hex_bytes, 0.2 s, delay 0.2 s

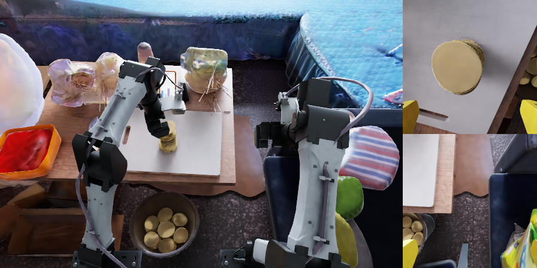R 231 554 361, 1 89 45, 100 -2 1, 94. L -122 684 504, 16 98 6, 28 1 -96, 87. Camera 880, 2 83 56, 100 -3 0

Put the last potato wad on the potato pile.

8008008008008008000007F87FA7FE7FC7F980013C
